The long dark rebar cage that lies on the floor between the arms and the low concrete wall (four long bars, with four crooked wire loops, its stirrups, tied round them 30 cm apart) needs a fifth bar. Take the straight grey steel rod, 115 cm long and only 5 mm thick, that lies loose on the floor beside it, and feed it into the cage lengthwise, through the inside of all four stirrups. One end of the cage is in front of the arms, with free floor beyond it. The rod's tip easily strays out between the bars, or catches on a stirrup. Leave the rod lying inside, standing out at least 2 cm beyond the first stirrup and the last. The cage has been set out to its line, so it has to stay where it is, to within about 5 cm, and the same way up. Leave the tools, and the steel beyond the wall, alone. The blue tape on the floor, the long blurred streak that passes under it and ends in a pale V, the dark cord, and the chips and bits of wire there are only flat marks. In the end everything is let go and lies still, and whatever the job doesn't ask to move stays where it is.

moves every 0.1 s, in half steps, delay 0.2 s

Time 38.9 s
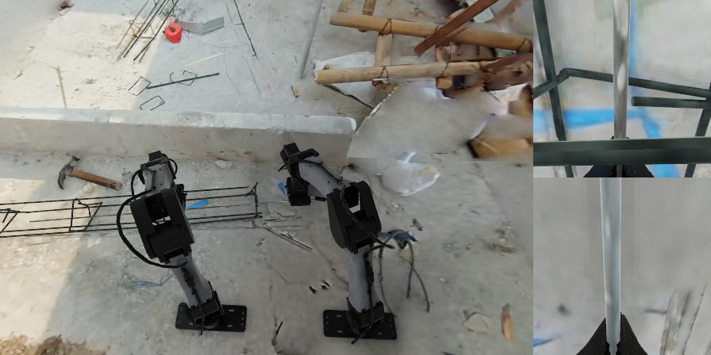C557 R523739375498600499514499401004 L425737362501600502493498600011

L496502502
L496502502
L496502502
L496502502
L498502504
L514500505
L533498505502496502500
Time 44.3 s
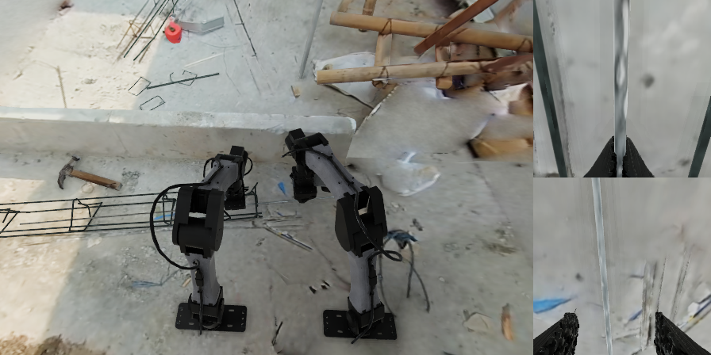C557 R528718373498600499511499401049 L473739367499600501492499600005

R544470450494498496500 L495484486
R538480455494498496500 L495486486
R535482461 L495484486
R529482468 L495486488
R522488472 L495490488
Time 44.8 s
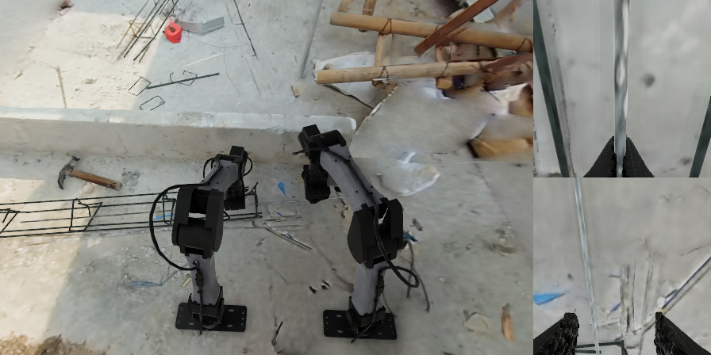C557 R534710366498600499511499401049 L472738367499600502493498600005

R520490474 L495492486
R520492476498500496500 L495492486
R522490478 L495492490
R524488478500502498500 L498494494
R524488478 L498496494
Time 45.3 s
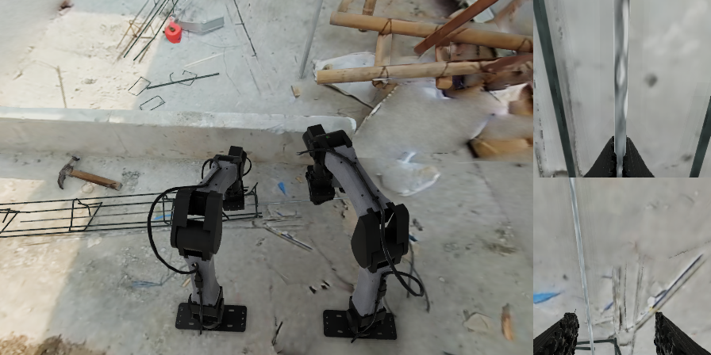C557 R536707364498600499512499401049 L472737366499600502494498600005

R520492480 L497496492
R515498483 L497496492
R511502485 L497496492
R511502485 L498496494
R511502487 L498494494
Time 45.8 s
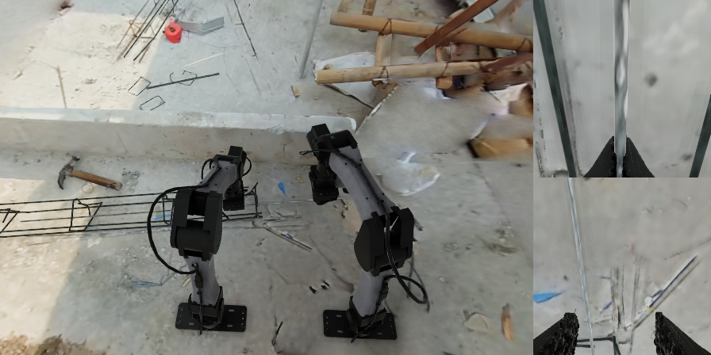C557 R537705363498600500511500401049 L472737366500600502494498600005

R511502487 L498494496
R511502487 L500496496
R511502487 L500496494
R511502487 L500496496
R511502489 L500496496
R507500493 L500496496
R506498498 L500496496
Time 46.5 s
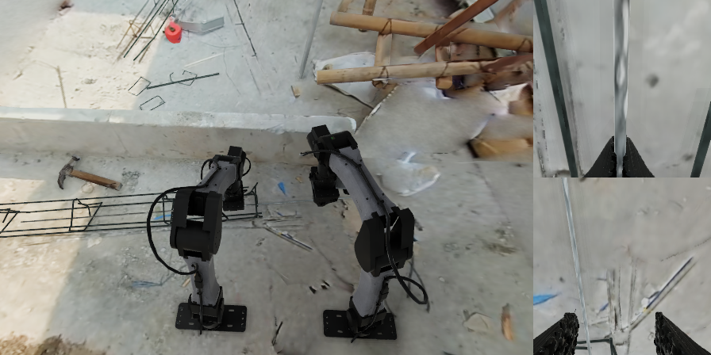C557 R538706362498600498511499401049 L472737366500600502494498600005

L500496496
L498496496
L498498496
hold
hold
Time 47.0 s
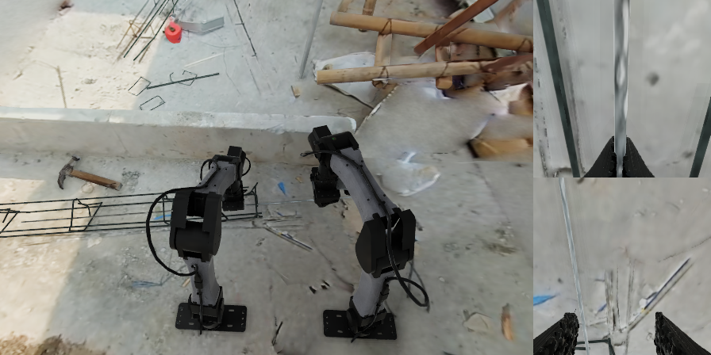C557 R538706362498600498511499401049 L472737366501600502494498600005

hold
L486502499
L472504498500502500496
L460506497
L456506500
L458506503
L458504505504506500496
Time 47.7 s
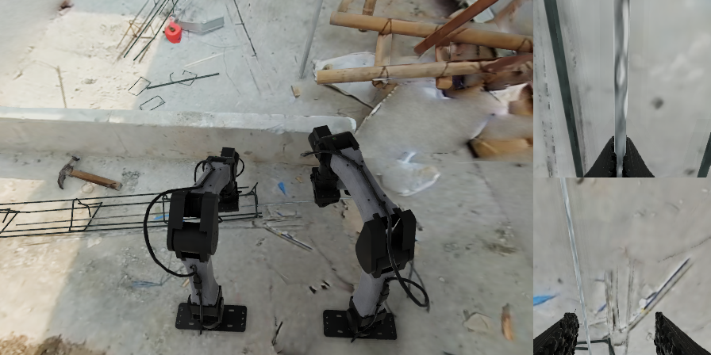C557 R538705362498600498511499401049 L466738364501600500493500600005

L450502506504506502496
L445500508504506502496
L439500509506506502496
L436500507506506502496
L435502509504506502496
